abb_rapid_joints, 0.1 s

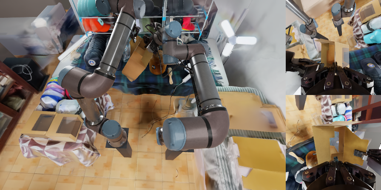R joints 96 -105 98 -122 -67 42, 487 40 470, 53 44 -72, 27 72 64, 1. L joints 67 -82 52 -61 -102 -2, 492 121 508, -6 -21 -98, 34 91 -22, 3. Camera -280 6 1073, 53 5 -85, 5 -100 -3
T_ROB_R: MoveAbsJ [95.9,-104.6,98.4,-122.3,-66.9,42.4], vmax, fine, tool0;
T_ROB_R: g_MoveTo 0.7;
T_ROB_L: MoveAbsJ [66.8,-82.3,52.1,-60.9,-102.5,-2.2], vmax, fine, tool0;
T_ROB_L: g_MoveTo 2.8;

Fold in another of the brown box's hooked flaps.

T_ROB_R: MoveAbsJ [95.5,-107.6,98.5,-119.5,-66.6,42.0], vmax, fine, tool0;
T_ROB_R: g_MoveTo 0.3;
T_ROB_L: g_MoveTo 0.1;
